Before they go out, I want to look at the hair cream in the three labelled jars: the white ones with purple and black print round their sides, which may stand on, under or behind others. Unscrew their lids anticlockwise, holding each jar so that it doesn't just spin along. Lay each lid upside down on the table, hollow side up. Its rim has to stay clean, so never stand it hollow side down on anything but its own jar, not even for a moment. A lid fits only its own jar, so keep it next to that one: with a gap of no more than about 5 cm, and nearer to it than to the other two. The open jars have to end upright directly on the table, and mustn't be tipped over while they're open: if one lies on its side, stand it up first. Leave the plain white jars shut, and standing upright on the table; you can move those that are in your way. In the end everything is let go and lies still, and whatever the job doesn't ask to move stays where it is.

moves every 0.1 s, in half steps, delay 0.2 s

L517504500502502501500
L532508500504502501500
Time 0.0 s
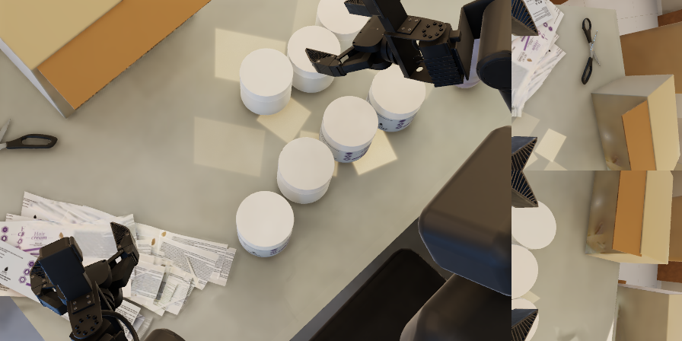C571 R524746403436558550560498580108e623739337 L428749313466559573590498543108e505737217

L567520498510504502500
L594528498514506505500
L618542495514508505500
L627544496515510506500
L636548495515512503500e618440409
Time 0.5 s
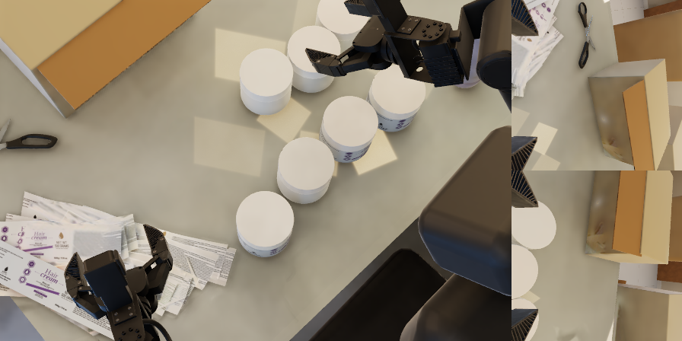C571 R524746403436558550560498580108e623739337 L446752314467549581592499538108e523736208

L637548493516510502500e590426407
L638552492513512502500
L639554493513512502500
L636550495516510502500
L634550497514510500500e504454456
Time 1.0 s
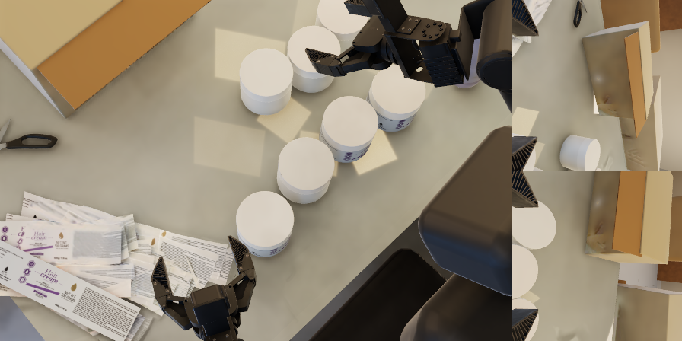C571 R524746403436558550560498580108e623739337 L478761314472532591596501529108e547724191

L614562497512508501500e474478467
L602574498509510501500
L563590500506506499500
L529600501e463542528
L509578501e453536518
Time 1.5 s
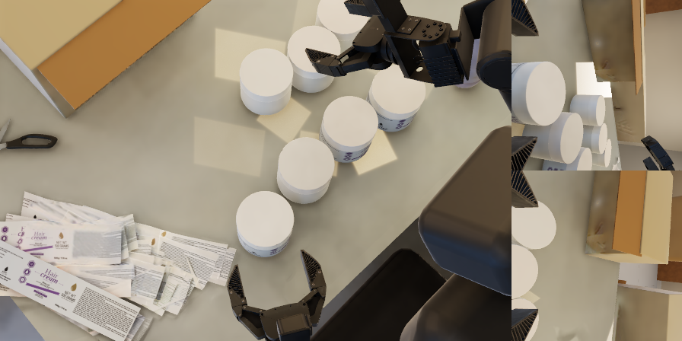C571 R524746403436558550560498580108e623739337 L504776313478521595597500523108e549719187

L505552503
L502522504
L500508503
hold
hold
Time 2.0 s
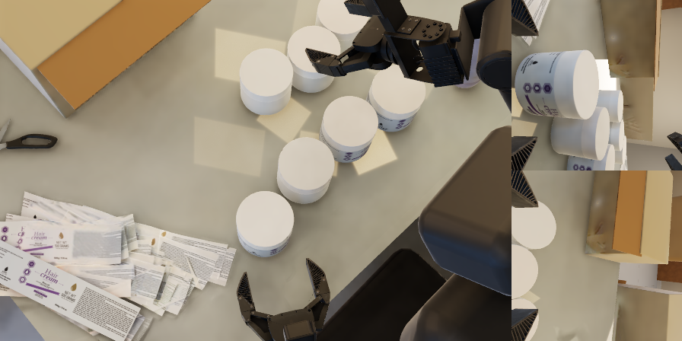C571 R524746403436558550560498580108e623739337 L505788313478521595597500523108e543725191

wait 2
L498500503
L497502505
L493506517
L492510526e470518511
L487510542e463524521
L488512552
L487510560
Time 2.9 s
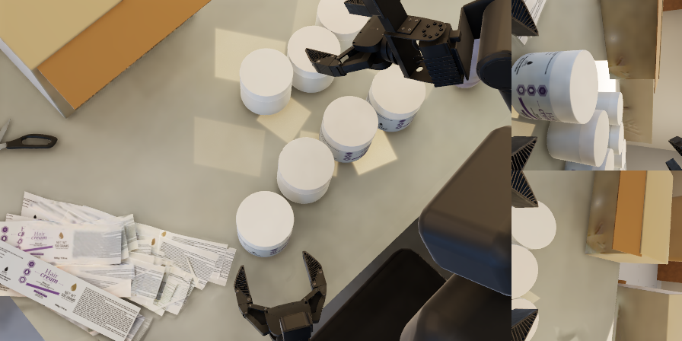C571 R524746403436558550560498580108e623739337 L503790320478521595597499523108e540729195

L486512561
L488510552e467526536
L489508544e463520528
L495506528
L498502516
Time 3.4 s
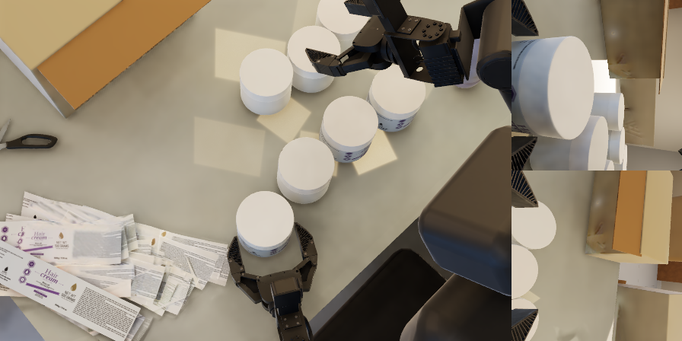C571 R524746403436558550560498580108e623739337 L500793333478521595597500523108e535734203

L498502506
Le487502501
Le488500499
hold
hold
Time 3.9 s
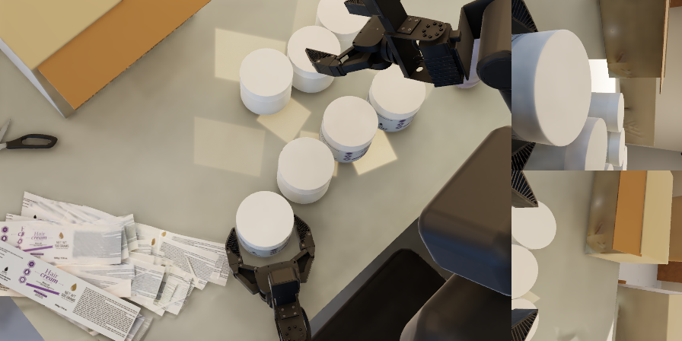C571 R524746403436558550560498580108e623739337 L500793334478521595597499523108e533736204

hold
hold
L500502500502500501460
L500502500502500501460
L502500501500502500460
L502498501500500500460
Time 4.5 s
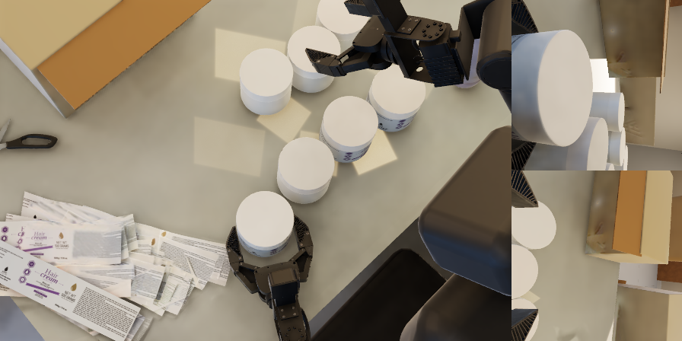C571 R524746403436558550560498580108e623739337 L500794334478521595597500522098e532736204

L500498500500500500460
L500498500500500500460
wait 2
L500490500
L500480500
L499450502
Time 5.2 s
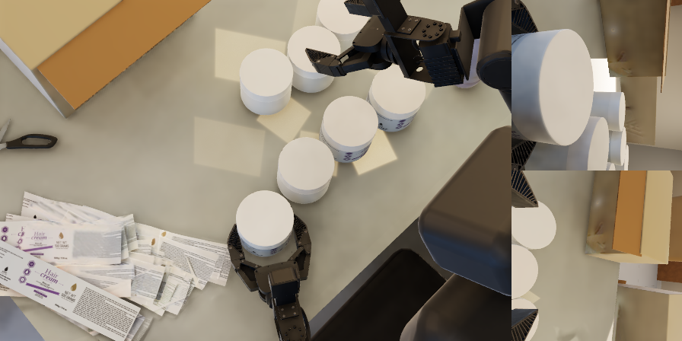C571 R524746403436558550560498580108e624739338 L500793334479522595598500522098e532734202

Re521488519 L495422504503498502490
Re527486524 L495396504503496502490
R505506503 L496386502504494501490
L487390515504494501490
L477406526504494501490e492498497
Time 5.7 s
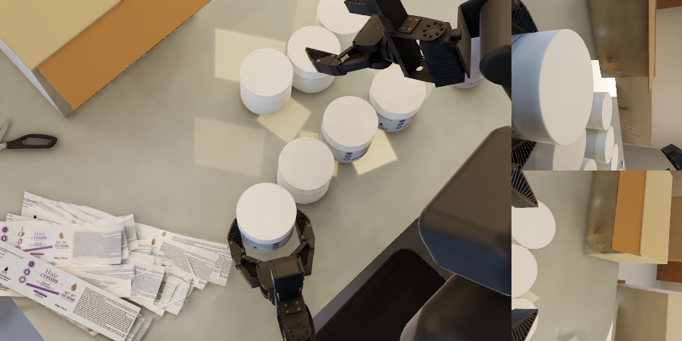C571 R524746404436558550560498580108e626737340 L500776334476522595597500524098e533732198

R484500491498498503500e526484526 L457434551503494502490
R472500485495494507500e526482528 L442460572503494502490
R444506468489488512500 L432472587506494502490
R415500450483486520500 L428480591506494502490
R400502437479484519500 L426484595503494502490
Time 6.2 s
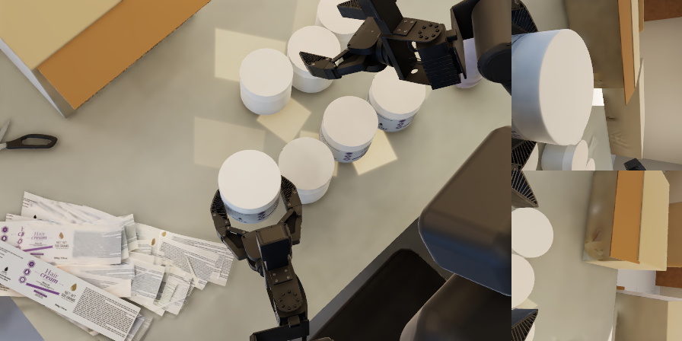C571 R517746400430556545556505582108e626736342 L489765347472522593596500529098e529736205

R395502431475484519500 L426482595503494502490e437528593
R396504425474486513500 L431488588503494502490e433518585
R400510423471488506500e429504507 L435496582
R406518422470492498500e417500507 L456528559503496502490
R415528426471496489500 L470552540504494501490
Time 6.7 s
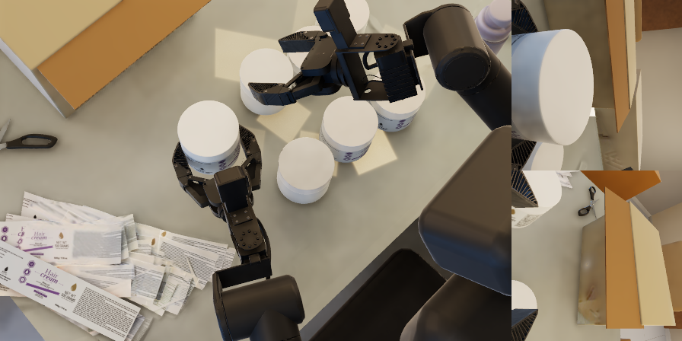C571 R490749379419555520543532584108e608738339 L471767369466522592594500534098e518743227

R422544423474504474500 L489584519500494500490e476500534
R431556432478510462500e378478490 L494590508e474498530
R443564443483520451500e402460531 L498578506500498503490
R465578470492530438500 L498566506
R483570483501532440500 L500538507e482496526
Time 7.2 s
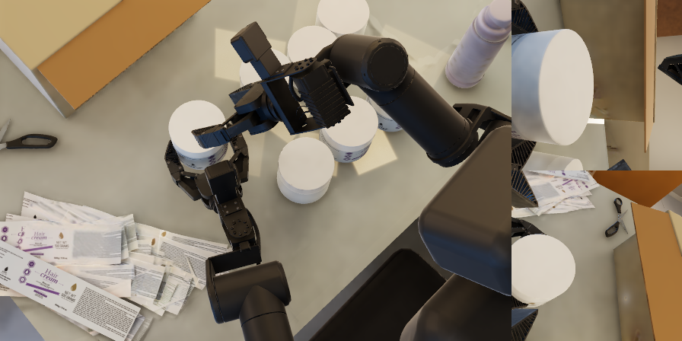C571 R474764363444581516564530570108e583733340 L469789372463522590592500538098e514743237

R498556503510534444500 L497522505e473494518
R505536513510524461500 L496504509
R508518520510514475500 L498502506
R508510516505510486500
R511504512503506492500e497482522 Le487498501
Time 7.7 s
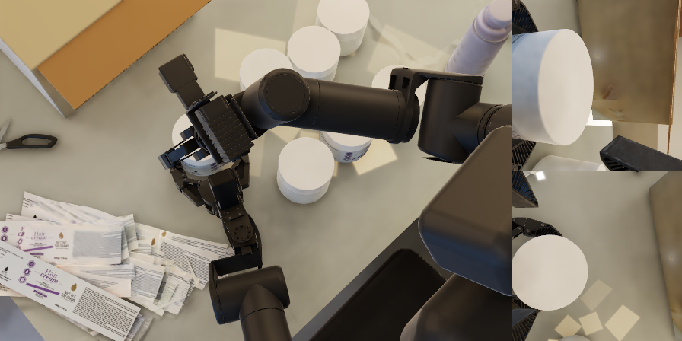C571 R471775362479594528583502556108e568721349 L468793373462520590592500539098e512743241

R511500508e503490517 Le487498501
R512500514
R511502508
R510502507
R510502507
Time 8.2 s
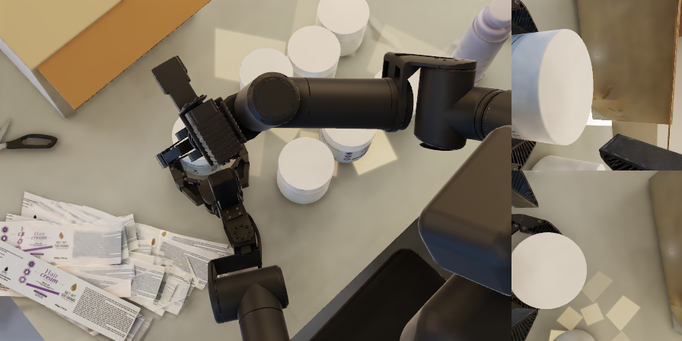C571 R471775362480593529584500555108e566718352 L468793373462520590592500538098e511743241

R510502507
R508504506
R505502503
R503502502
hold
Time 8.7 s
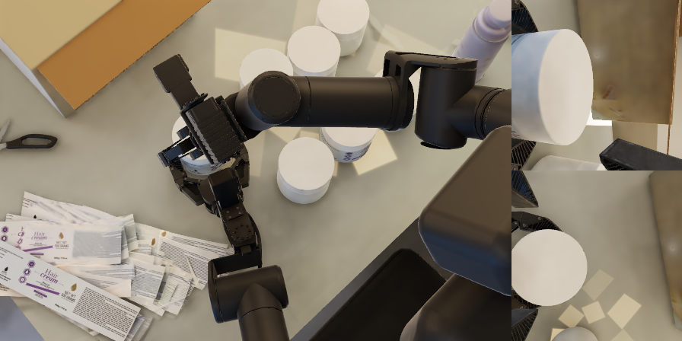C571 R473775363481594529584500554108e566718352 L468793373462520590592500538098e511743242

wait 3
R500502503
R502504504
R503512507
R501518508e506484526
R502524511e504478529
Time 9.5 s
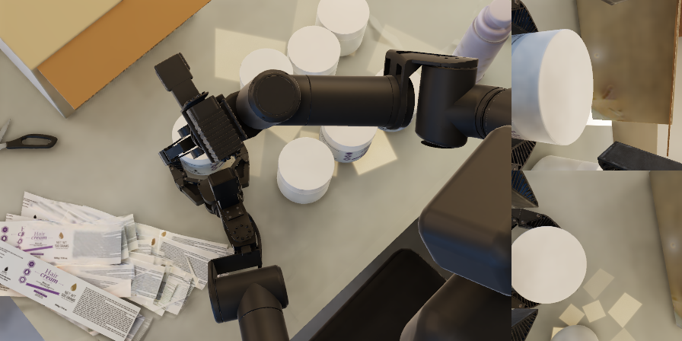C571 R473776364481594529584500554108e566717353 L468793373462520590592500538098e511743242

R501524520
R496528512
R495532511
R493526507e492482511
R495524504e492480514
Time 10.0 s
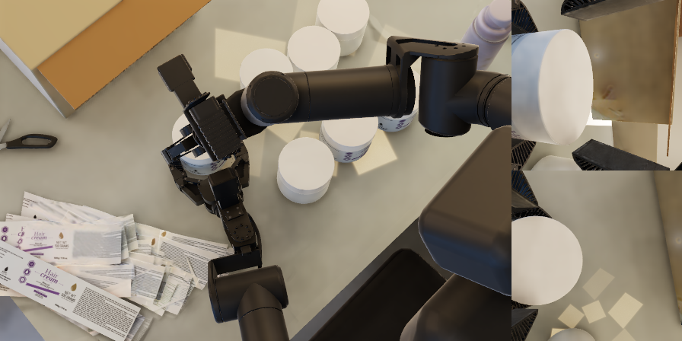C571 R472784366482594528585500553108e566714357 L468793373462520590592500538098e511743242

R496514512
R500510507
R497504500
R497500498
R498498496
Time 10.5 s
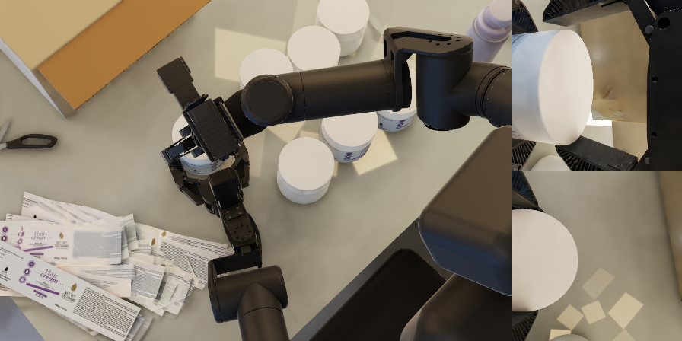C571 R472787368482594529585499553108e565712358 L468793373462520590592500538098e511743242

R498498496
R498500496
R498500496
R498500496
R498500496
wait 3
R500500500499498502460
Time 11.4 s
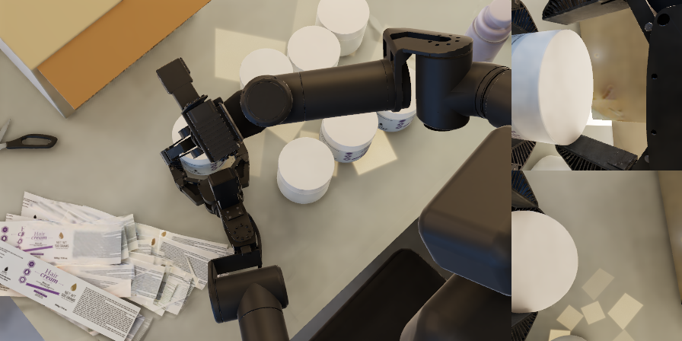C571 R472787368482594529584500554108e565712357 L468793373462520590592500538098e511743242

R500500500500500500460
R502502504500502500460
R502502504498500499460
R503502502498500499460
R502502504500500500460
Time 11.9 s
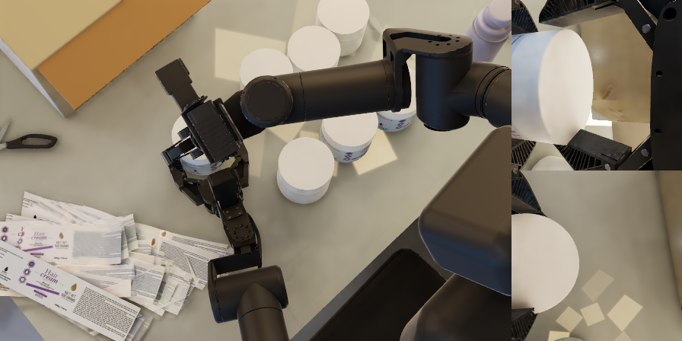C571 R471787367481594529584500554100e565712358 L468793373462520590592500539098e511743242

R502502504
R502502504
R500502503500492500490
R500502503500486500490
R502502501500468500490
R502502501500452500490
R502500501501444498490 Le477494498
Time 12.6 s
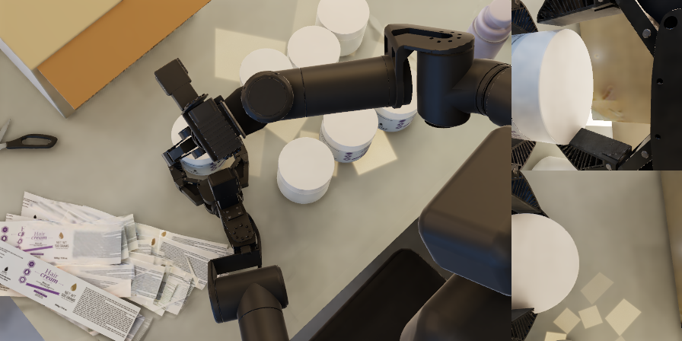C571 R471787367477594526576501564100e565710360 L468793373462520590592500539098e510742241

R502500501503440500490 Le474494499
R502498504503440500490
R503498502502440497490e490444528
R503498502502440497490
R503498502504438498490
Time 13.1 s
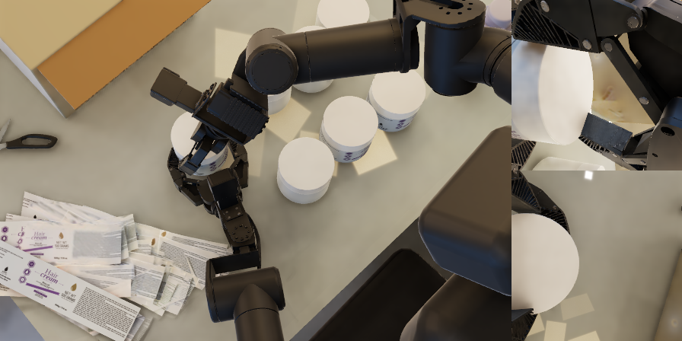C571 R470787366467594510532502595100e566701368 L468793373462520590592500539098e507742241

R503498502503440500490 Le480494501
R504498501503440500490 Le480494501
R506496502504438498490
R506498502504438498490
R504496501503440500490
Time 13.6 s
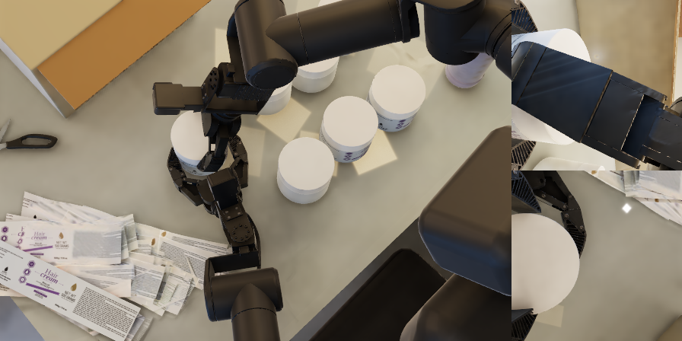C571 R470787365467594488470501595100e564689372 L468793373462520590592501538098e506741241

R504494501503442500490e499486504
R502482501503454500490e502490504
R500474500502468501490 Le483494500
R498460499502482501490 Le482494502
R499452502500494500490
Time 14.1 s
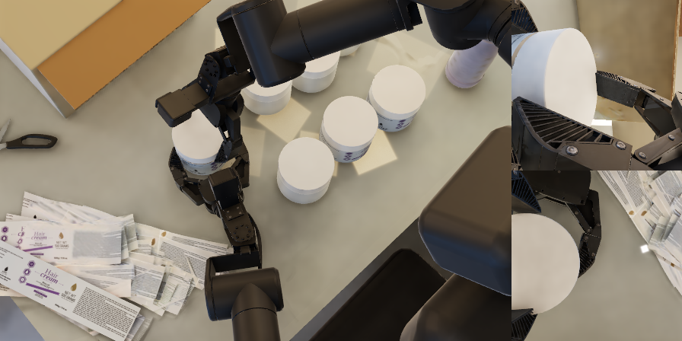C571 R471785365474594477434500575100e563684373 L469793373462520590592500539098e505741241

R497458500
R496470502
R498484499
R498490499
R500494497
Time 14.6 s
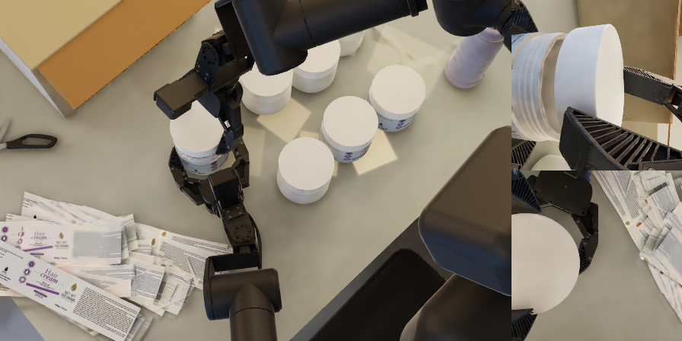C571 R471777365475594477432500574100e564679375 L469793373462520590592500538098e503741241

R497494498
R498494499
R498496499
hold
hold
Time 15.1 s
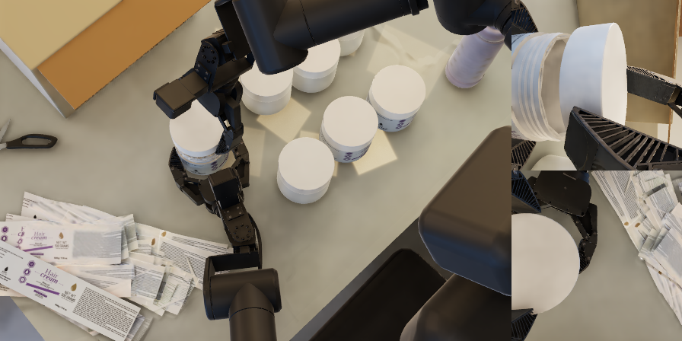C571 R471777365475594477432500574100e564679375 L469793373462520590592500538098e503740241

hold
R500488500494504501490 L498500499500500500514
R498476499487506501490 L498500499500500500510
R499448502472514502490 L502496490500500500508
R498428503462522502490 L511486481501500498505
R496412512456528503490 L522474459
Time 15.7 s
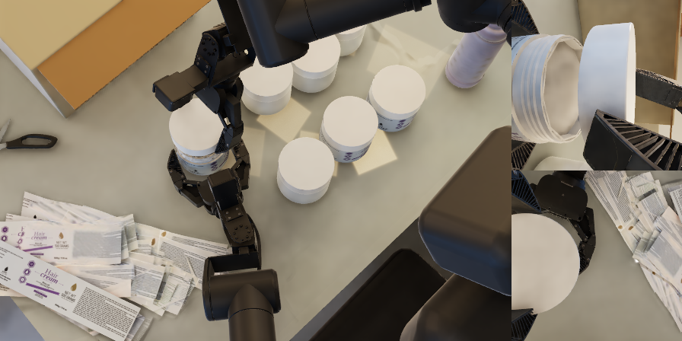C571 R472769363473589464438512577100e567678377 L468793371462521590592500539107e502740237

R495406507451530504490 L530462443
R496404509449530503490 L530444443503508500500
R499408509448530500490 L528426454506516499500
R497408508450530502490e530516513 L518408464511530498500
R497408508449530503490e534522514 L513400470517544497500
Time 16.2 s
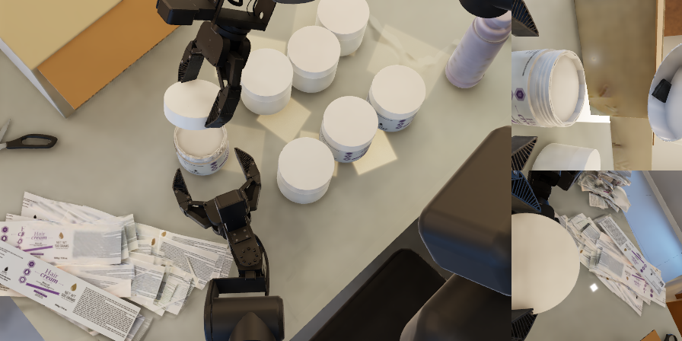C571 R471747363460568438456545578100e574677381 L473783359467520592594499534108e497736223

R496406502446530504490 L503396468521550498500
R498410506447530502490 L503398468521554498500
R502414504447530502490 L501400467520556499500
R506420502447530502490 L499400467520554499500
R519442479449528503490 L496402468520554499500e469478510
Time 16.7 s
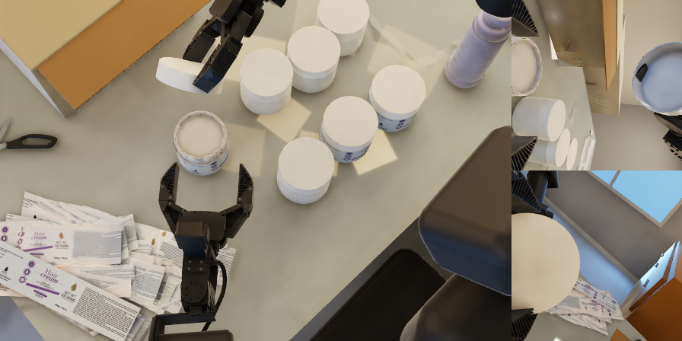C571 R470719363438530427475580554100e587684384 L479756349521503598598492479108e483724213

R530464460449528503490 L497402469521554498500e474490526
R549492441448526500490 L495402472521552498500
R558508428447526499490e625602468 L501404474521552498500
R554528430447526499490e614598453 L505420489517540500500
R545538439446526501490 L512438504513528499500
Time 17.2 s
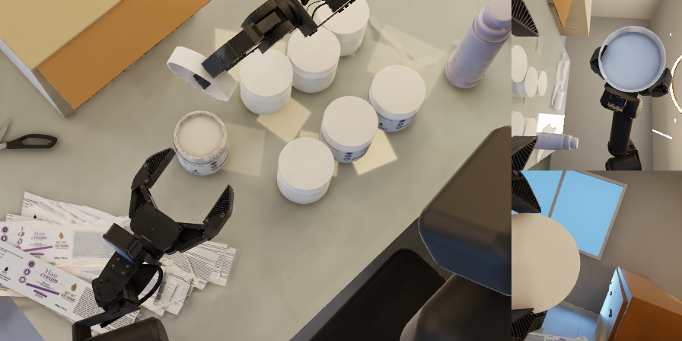C571 R477710353421499439482596522100e606698383 L481735340563487577577496436108e476720217

R532556459451522500490 L518462510507516500500
R520568475456520501490 L515484513504506501500
R507558490468516497490 L513494506
R505544486478508497490 L508496503
R502518494490504500490 L504498501
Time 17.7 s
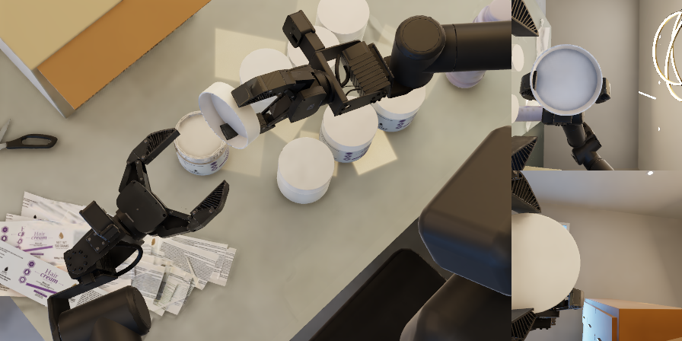C571 R483721345411478461481597486100e623714373 L483727342572482567568500427108e473719224

R501512496 L504498501
R500506500 L504498501
R500506500 L504498501
R501506498 L503498500
R501506498
R500504497
hold
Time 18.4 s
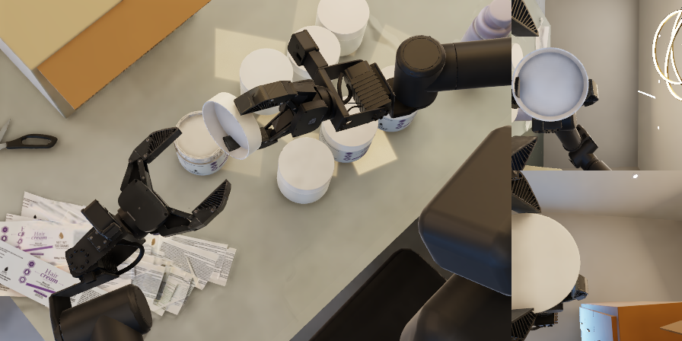C571 R483723344410476463481597483100e624717370 L483727342572482567568500427108e473720224

hold
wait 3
L505498503
L509496509
L517494517
L523494523
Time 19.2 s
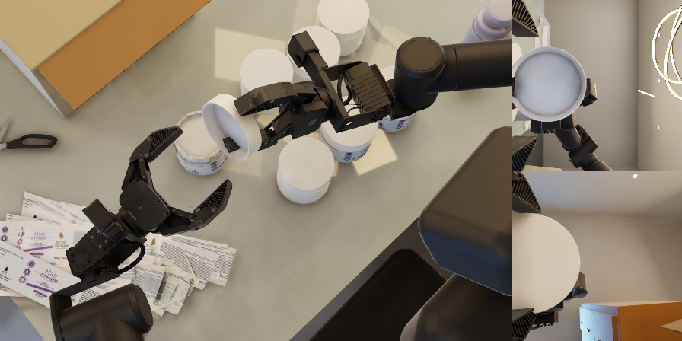C571 R483723344410476463481597482100e624717370 L485726343572482567568501427108e473720225

L528492527
L528494527
L526494523
L523494519
L517496514
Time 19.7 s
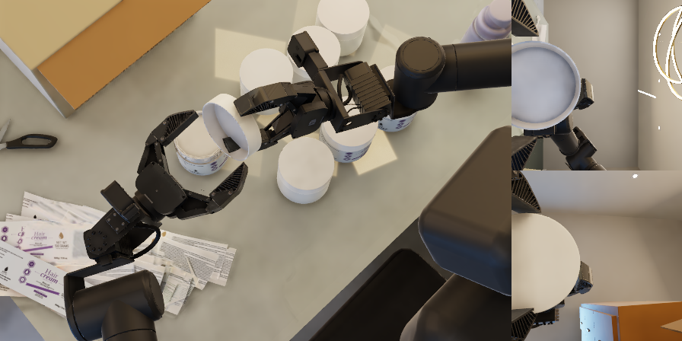C571 R483723344410476463481597482100e624717370 L491724349572482567568501427108e473721227

L510498510
L504500505
hold
hold
hold
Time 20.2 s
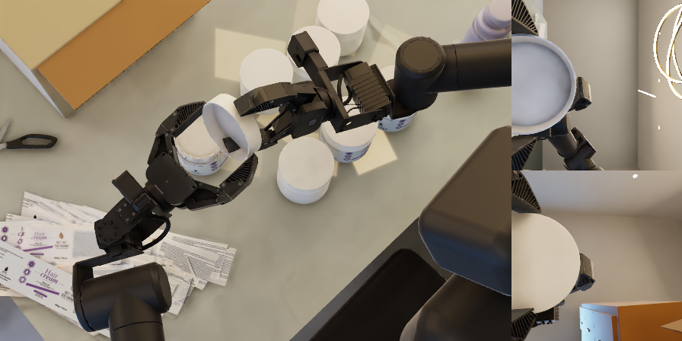C571 R483723344410476463481597482100e624717370 L493724351572482567568501426108e474722229

L500502500498500499460
L500500500498500499460
L500500500500500500460
L501500498500500500460
L501500498500500500460
L501500498500500500460
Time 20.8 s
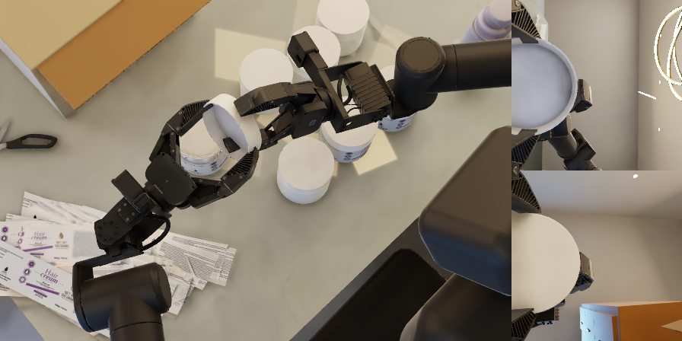C571 R483723344410475463481597482100e624717370 L493724351572482567568500427097e474721229

hold
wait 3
R500500503500500500514
R500500503500500500509
R500500503500500500507
hold
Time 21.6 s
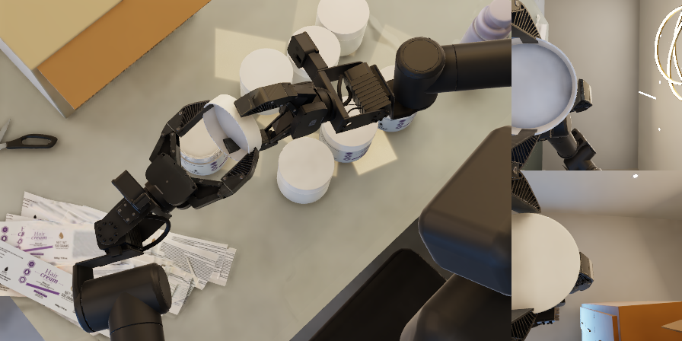C571 R483723344410476463481597482104e624717370 L494724351572482567568500426097e474721228

hold
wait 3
R511502505
R520506509
R540506516504502498500 L493502495
R553504518508500496500 L487504494499500502490
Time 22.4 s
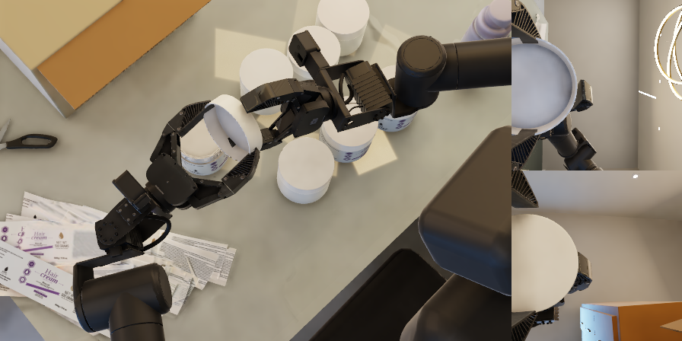C571 R485724345410476463481597482108e627715371 L493724351572482567568500427097e473721228

R552490524522502489500 L470524494489496509490
R544476524536502484500 L453538497481492513490
R546470535545502481500 L434560503469488520490
R548478546552502478500 L424578508460484526490
R551488556558502477500 L415582509457482531490
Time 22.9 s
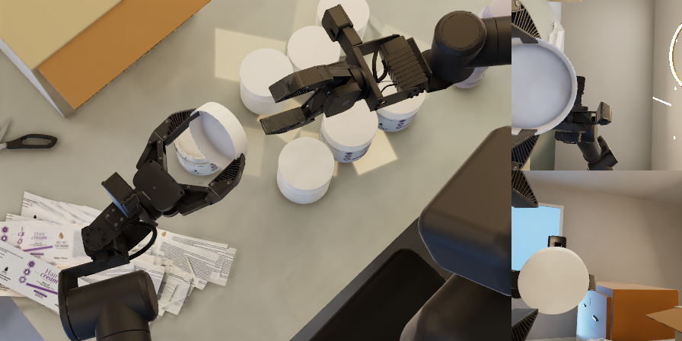C571 R499722353408500462496599511108e640699375 L482735351568503573574494432097e469716227

R555496558558502477500 L415584509455484529490
R551516553556502476500 L419582511455484529490
R544534545556502476500 L416584512457482531490
R535552534554502475500 L424588510457482531490e487492542
R530562531553502476500 L434592510456484528490e494500554
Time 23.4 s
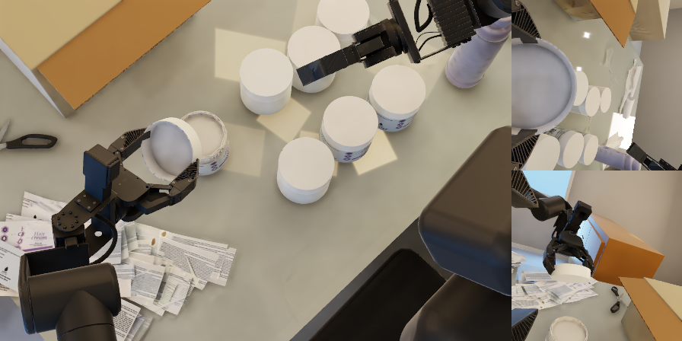C571 R512728368412540475519578559108e650683377 L459760353547552571586491450097e464709232

R529566525552500478500 L450596512457484526490
R530572523552502475500 L454604509456482528490
R529574521550502474500 L465602507460486526490
R528574515550500474500 L468598507463488525490
R525570513546500476500e485550497 L476582503473490518490
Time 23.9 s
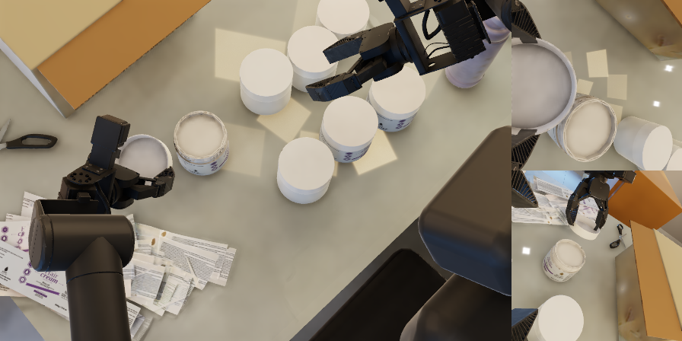C571 R520747379424565506535533588108e650683377 L446787354520585549594497466097e464709247

R522566511542500478500e482556495 L488566504483494510490
R514546505529500486500 L488546499491496506490
R508530496516498492500 L497530500
R505516493508500496500 L497518500
R501508491 L501514498
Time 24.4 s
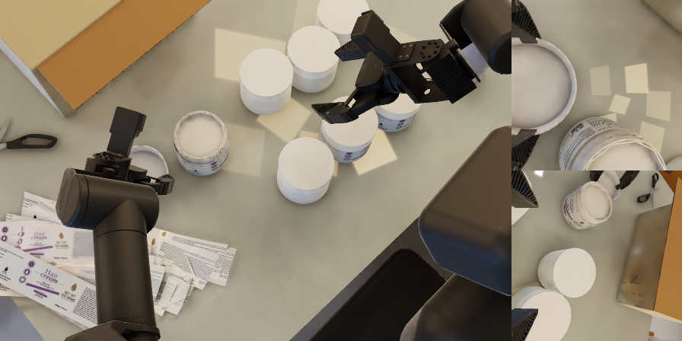C571 R524758383434571527538500592108e647691376 L443800355512590541596500471097e467711258

R499502492 L501506498
R497502493
R499500494
R499500494
R501502496
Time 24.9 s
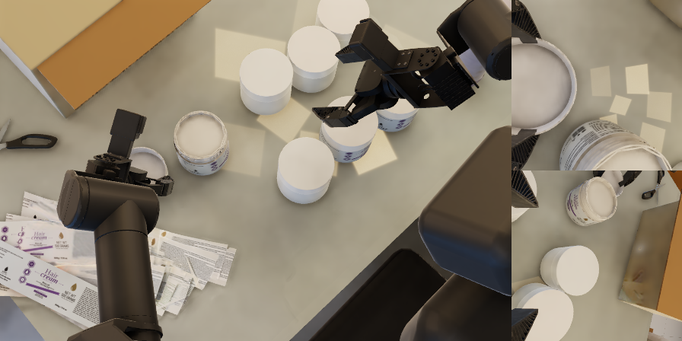C571 R524759382435571528538499592108e646692376 L443801355512591541596500471097e468712258

hold
hold
hold
hold
R500492500496506499500 L500500500500500500514
R500484500492512497500 L500500500500500500511
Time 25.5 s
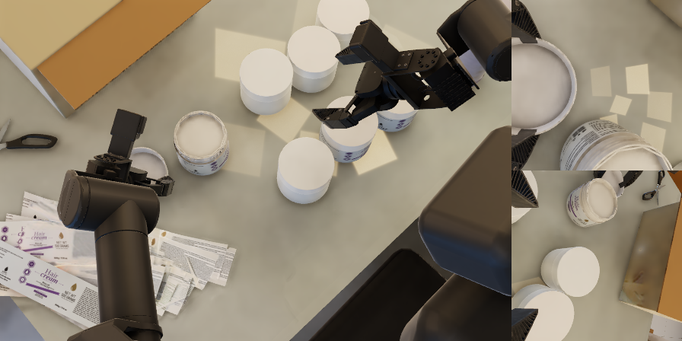C571 R525760382436571527539500592108e645692377 L443801354512591540596500470097e467712258

R500464500486526495500 L500490500500500500509
R504454498479538492500 L501480498500500500505
R515458489477544491500 L500456497
R529470484477548491500 L498434499
R540486472472548490500 L507418490508498499500
